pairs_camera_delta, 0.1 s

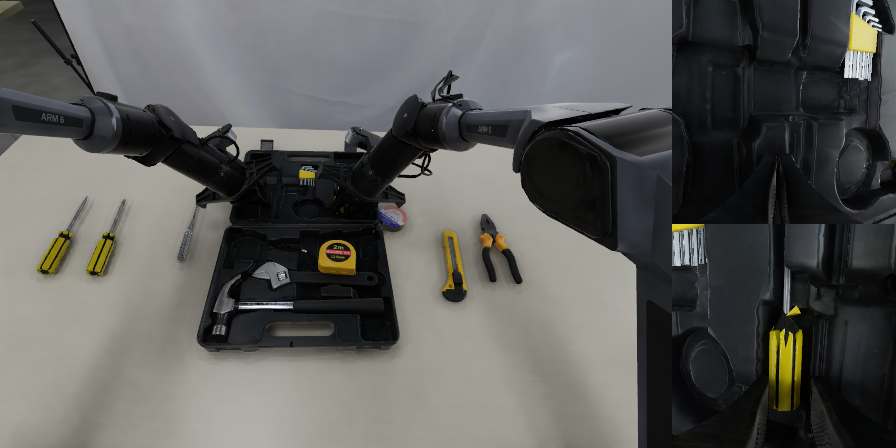R 14 -31 624, -46 47 75, 89 28 36, 21. L -134 -47 615, 45 31 84, 87 -35 -33, 0. Camera 472, 4 -66 -75

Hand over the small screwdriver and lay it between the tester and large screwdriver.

R: position x=-2 y=-34 z=-33 rotation rx=+0.3 ry=-0.1 rz=+0.9 grip=-21 | L: position x=-5 y=+28 z=+11 rotation rx=-3.2 ry=-0.8 rz=+1.2
